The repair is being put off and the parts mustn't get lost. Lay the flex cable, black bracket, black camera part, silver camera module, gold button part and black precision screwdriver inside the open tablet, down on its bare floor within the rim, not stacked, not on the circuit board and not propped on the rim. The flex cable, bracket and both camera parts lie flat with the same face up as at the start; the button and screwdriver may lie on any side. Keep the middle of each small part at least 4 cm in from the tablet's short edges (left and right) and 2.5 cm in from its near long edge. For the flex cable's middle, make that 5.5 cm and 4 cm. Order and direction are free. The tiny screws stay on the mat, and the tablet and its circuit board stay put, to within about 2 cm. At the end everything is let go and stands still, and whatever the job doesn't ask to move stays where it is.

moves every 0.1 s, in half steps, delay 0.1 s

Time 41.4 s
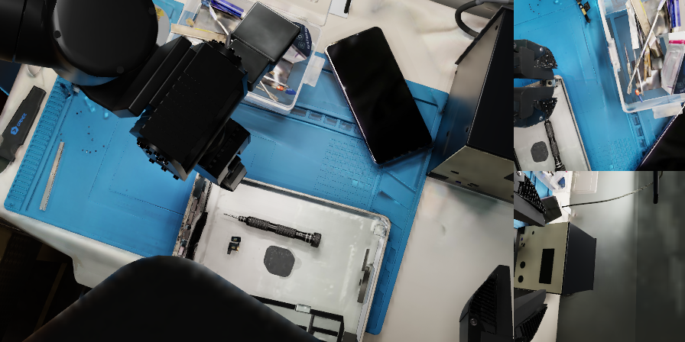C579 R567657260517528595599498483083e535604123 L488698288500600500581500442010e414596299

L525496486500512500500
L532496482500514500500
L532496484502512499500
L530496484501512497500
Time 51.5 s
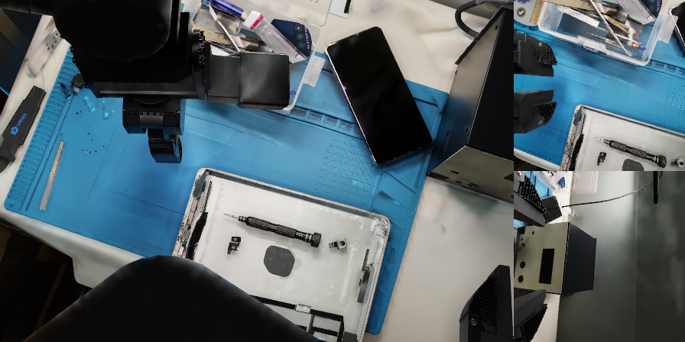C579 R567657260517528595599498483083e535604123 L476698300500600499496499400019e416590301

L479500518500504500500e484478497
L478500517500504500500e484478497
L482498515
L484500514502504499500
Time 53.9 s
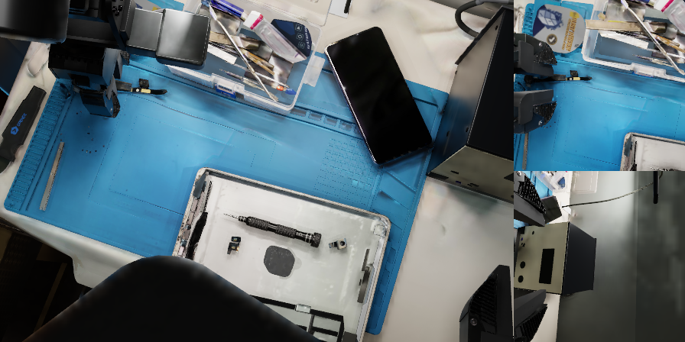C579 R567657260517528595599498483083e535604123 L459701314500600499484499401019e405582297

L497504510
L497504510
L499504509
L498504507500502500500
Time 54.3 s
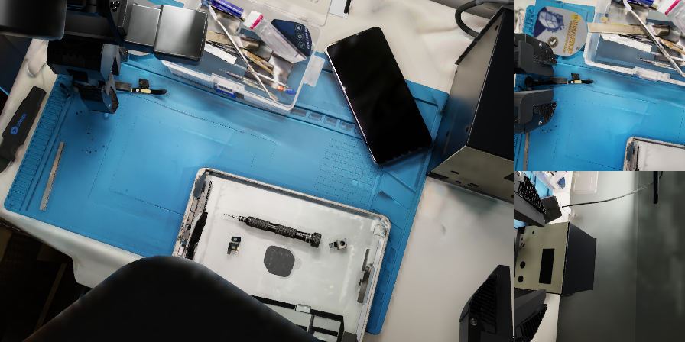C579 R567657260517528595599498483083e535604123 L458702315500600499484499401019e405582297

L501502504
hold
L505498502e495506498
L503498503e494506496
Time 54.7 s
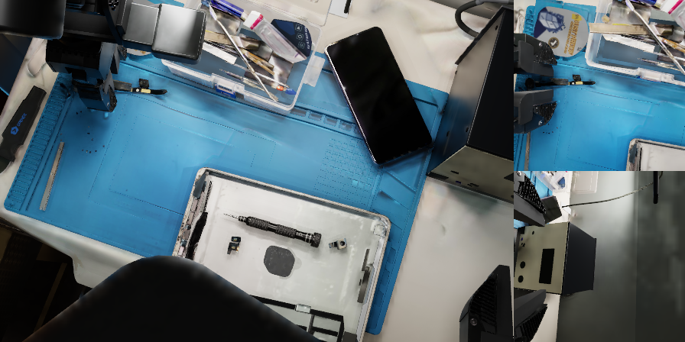C579 R567657260517528595599498483083e535604123 L458703316499600499483499401019e405582297

hold
L504498499
L504498499
L504498499
L504498499
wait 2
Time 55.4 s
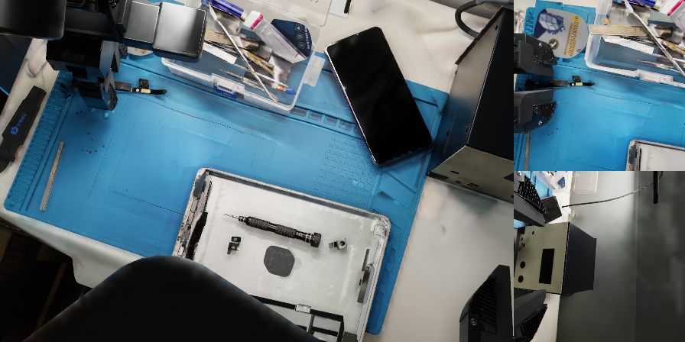C579 R567657260517528595599498483083e535604123 L458703316500600499483499401019e404583297

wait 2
L504504499
L506510498
L506512500502502499500
L506510500
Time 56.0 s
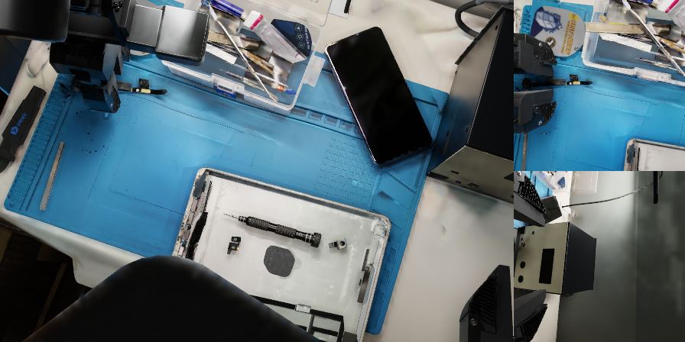C579 R567657260517528595599498483083e535604123 L459704316500600499483499401019e405584297

L506508500
L507506502500502500500
L503508503
L501510504
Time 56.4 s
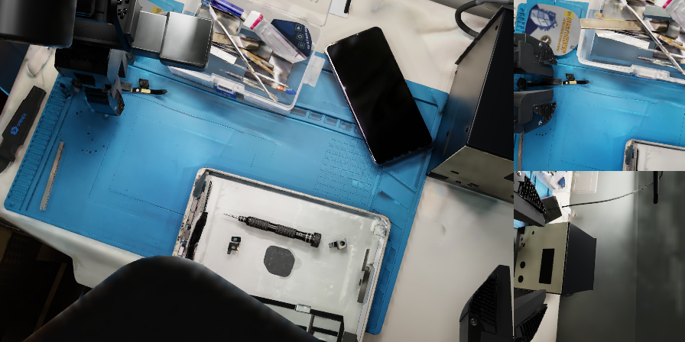C579 R567657260517528595599498483083e535604123 L460705315500600500482500402019e406585298

L499512503
L501510502
L501510502
L501508502
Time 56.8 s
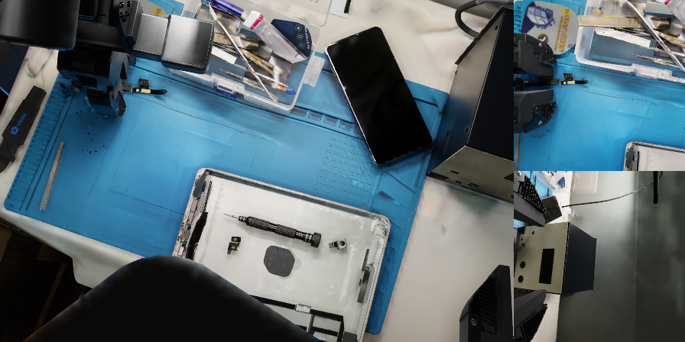C579 R567657260517528595599498483083e535604123 L460707315500600499482499402019e406586298

L500508504
L500510504
L499510503
L501506502500500500495
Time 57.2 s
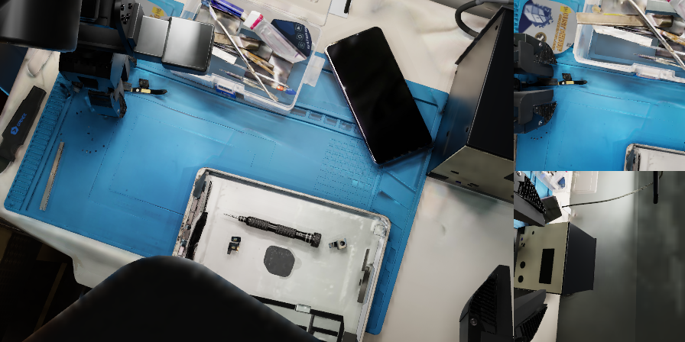C579 R567657260517528595599498483083e535604123 L460708315500600499482499402019e407587298

L501502504500500500495
L501500504500502500494
L501500502500502500494
L501500502502500499494
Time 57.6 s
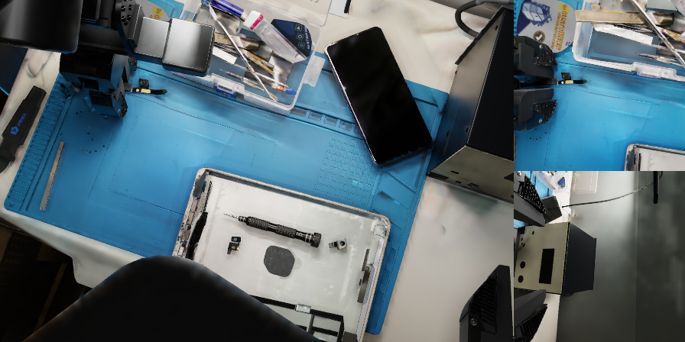C579 R567657260517528595599498483083e535604123 L460709315500600499482499402014e407587298

L501500502500500500495
L501500502500500500495
L501500502500500500495
L501500504500500500495
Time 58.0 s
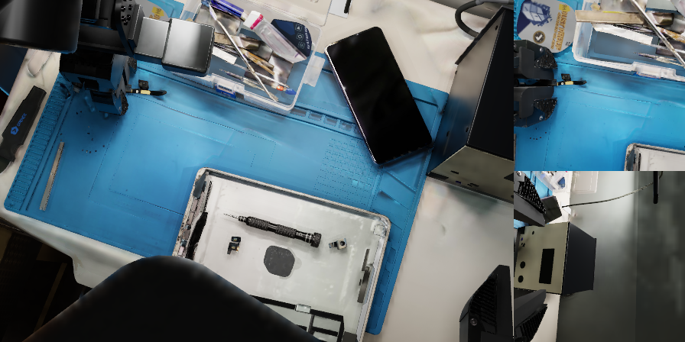C579 R567657260517528595599498483083e535604123 L460709315500600499482499402009e407587298

L500502504500500500495
L500502504502500499495
L501500504502500499507
L501500502
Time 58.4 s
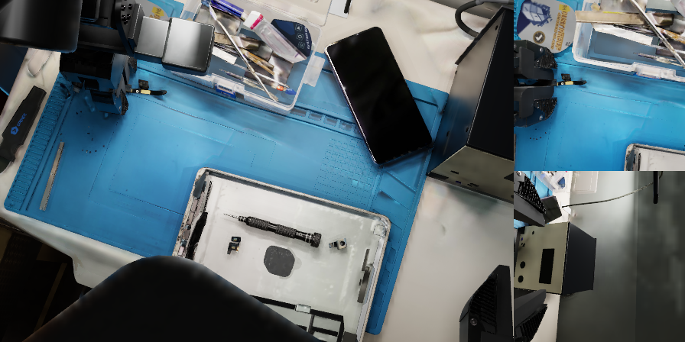C579 R567657260517528595599498483083e535604123 L460709315500600499482499402009e407587298

hold
hold
hold
L503486497
L508472493
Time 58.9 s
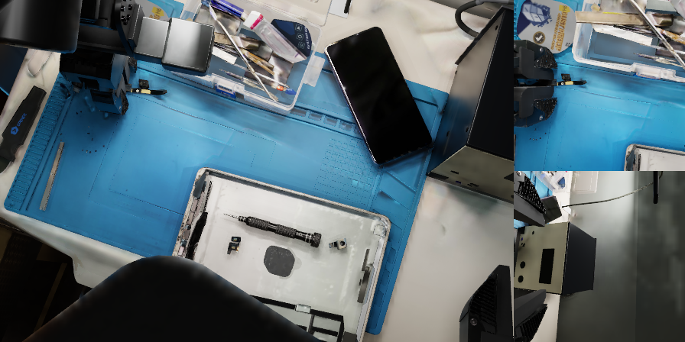C579 R567657260517528595599498483083e535604123 L460708315500600499482499402009e407587298

L527458471500502500500
L542454452500504500500
L541468455
L528484472
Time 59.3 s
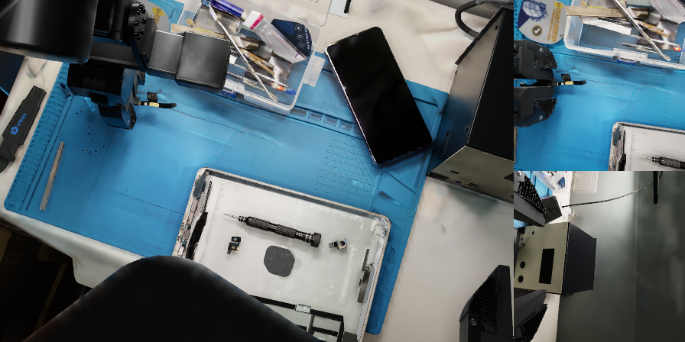C579 R567657260517528595599498483083e535604123 L465701309500600499481499402009e408585299

L519492476500502500500
L520494473
L521494475e507514502
L519494476500502500500e509514501
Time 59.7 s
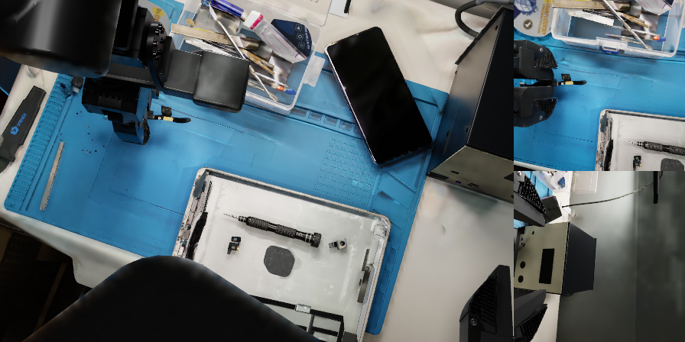C579 R567657260517528595599498483083e535604123 L468699304500600500480500402009e410586299

L520492473
L518494479
L518496479499504498500
L519496476
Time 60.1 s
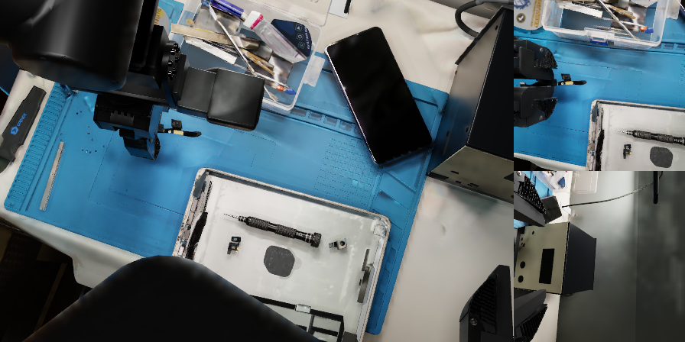C579 R567657260517528595599498483083e535604123 L472698299500600500479500402009e412588300

L520496473
L521498475
L520498473e527496509
L518498474e529492510
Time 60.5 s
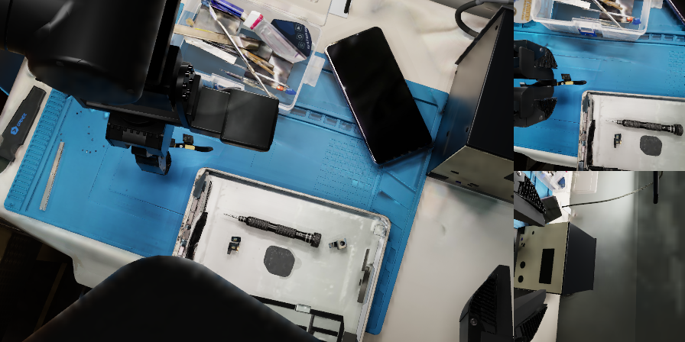C579 R567657260517528595599498483083e535604123 L475698294501600500478500402009e415590301

L518496480501502502500
L515498484
L516500481
L516500481500502500500
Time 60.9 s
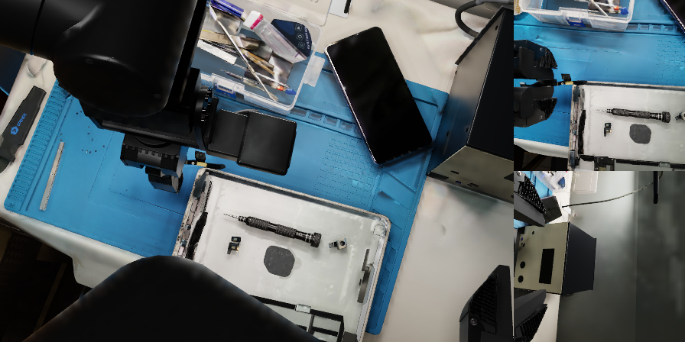C579 R567657260517528595599498483083e535604123 L479697290500600500477500403009e420590302

L519500478e526494507
L519500476e528492507
L518500479
L518500479
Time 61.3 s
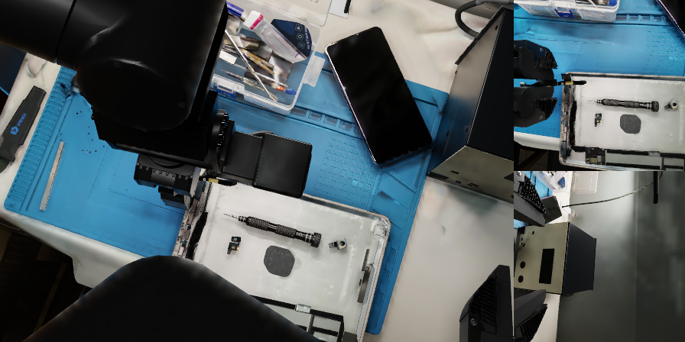C579 R567657260517528595599498483083e535604123 L482697285500600500476500403009e424590303

L519502478498502501500
L518502480
L516502481
L518502479e525494504
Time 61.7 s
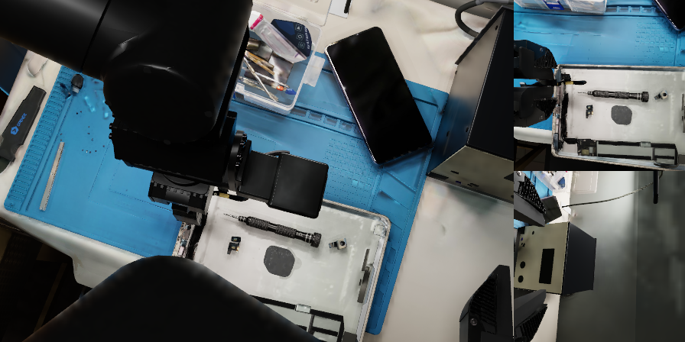C579 R567657260517528595599498483083e535604123 L485697281500600500475499403009e429591304

L521504477e529492504
L518504480502502499500
L518504479
L516504475
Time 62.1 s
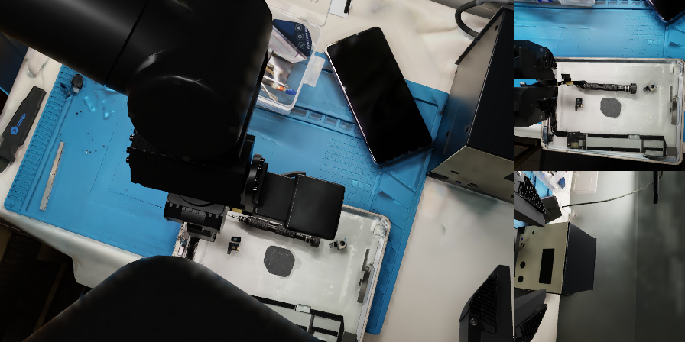C579 R567657260517528595599498483083e535604123 L489697276500600500475500403009e434591304

L517504477498502501500
L518506479
L519506478
L519508476
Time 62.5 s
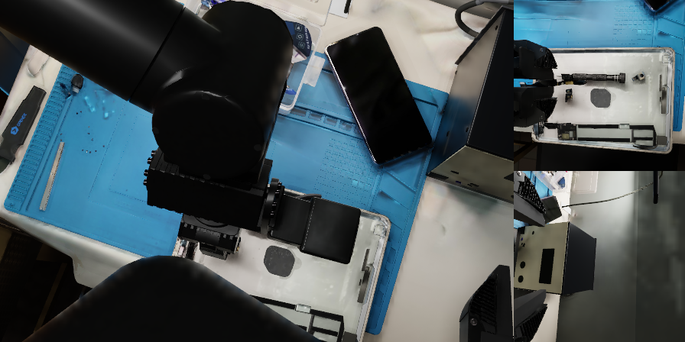C579 R567657260517528595599498483083e535604123 L492698272500600500474500404009e439593304

L517508477
L517508477500502500500
L514508480
L513508482
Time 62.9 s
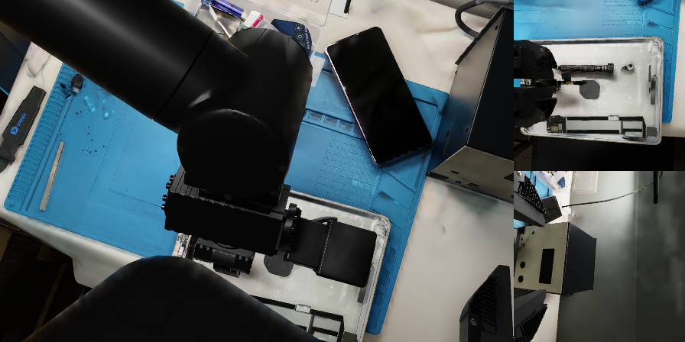C579 R567657260517528595599498483083e535604123 L496699267500600500473500404009e444595303

L512510485
L512510485
L510510486
L508508488e508522493
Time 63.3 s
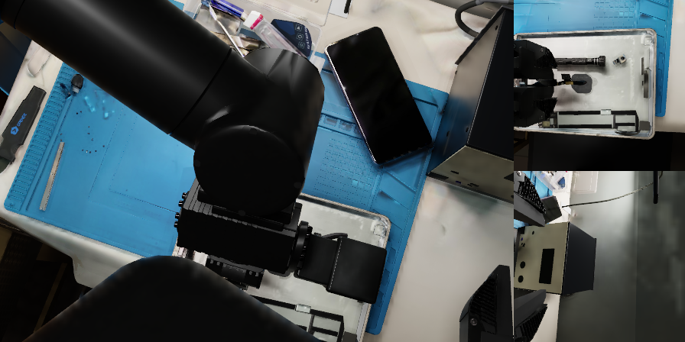C579 R567657260517528595599498483083e535604123 L498701264500600500473500404009e447597303

L508508488500502500500e506524493
L508506488
L507504495
L506506498
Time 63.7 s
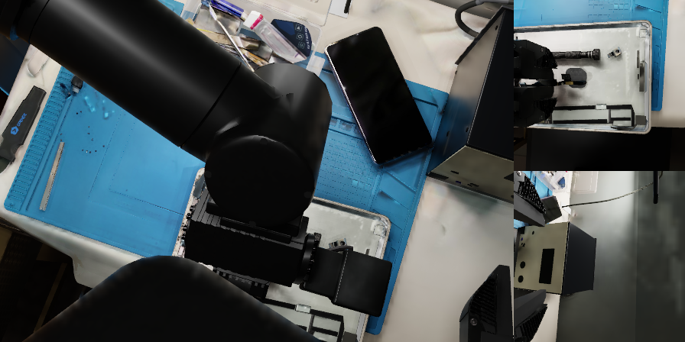C579 R567657260517528595599498483082e535604123 L499702262500600499472500404009e449600302

L507508497
L507508495
L505508496e502518493
L505508496e502520493
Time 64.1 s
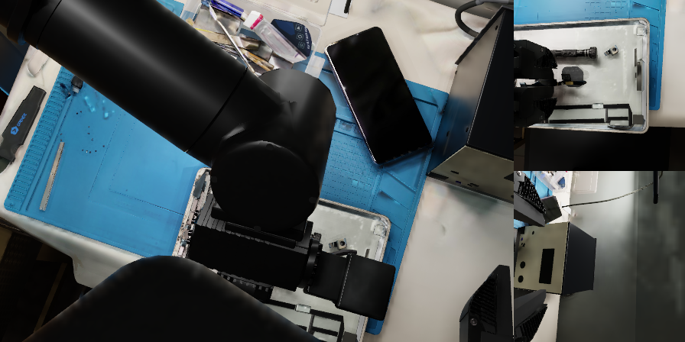C579 R567657260517528595599498483082e535604123 L500703261500600500471500404009e449601301

L507508495
L506508498
L506508498
L504508499
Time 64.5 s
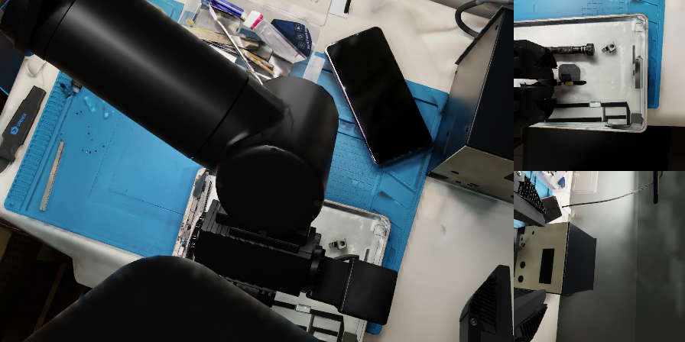C579 R567657260517528595599498483082e535604123 L501705260500600499472500404009e450604300

L504510499
L502512499
L502508499
L502504499500500500514
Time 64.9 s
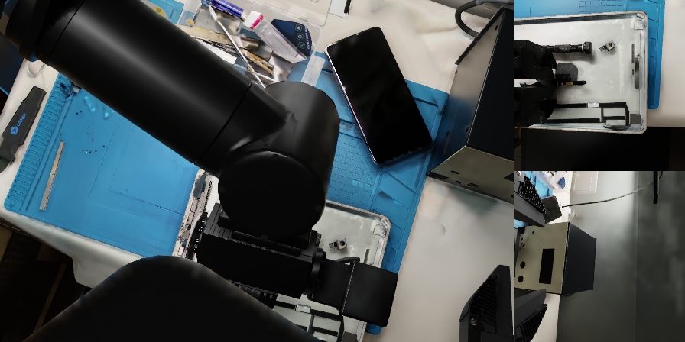C579 R567657260517528595599498483082e535604123 L501706260501600500472500404009e450605300

L502504499500500500509e498512494
L502504499500500500506e498512494
hold
L501500504
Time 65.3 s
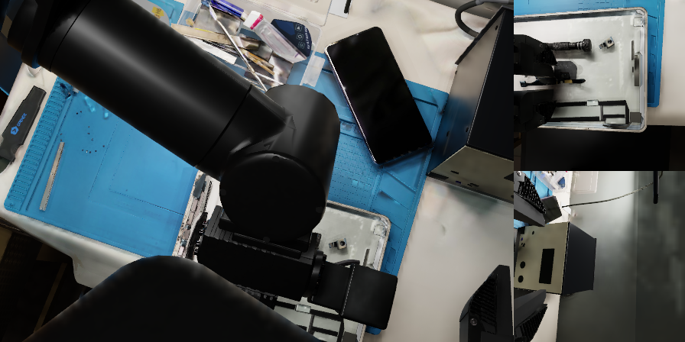C579 R567657260517528595599498483082e535604123 L501707259500600499471500404017e450606299

L501500504
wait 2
L495484510500494500500
L489468517500488500500
L487470522500486500522
L486482520500486500522
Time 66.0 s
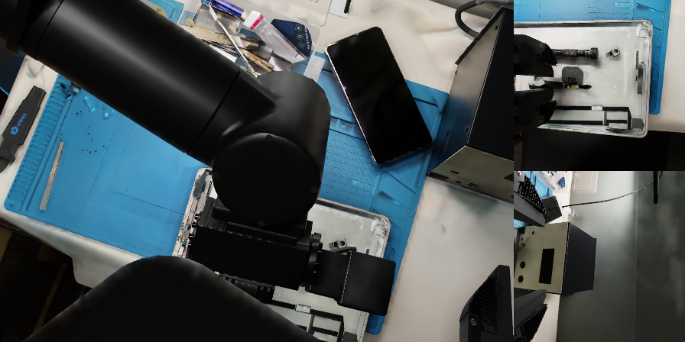C579 R567657260517528595599498483082e535604123 L500703261500600500477500403019e447604300

L484486521500486500517
L484486521500486500507
L484486521502484499500
L488490515500488500500
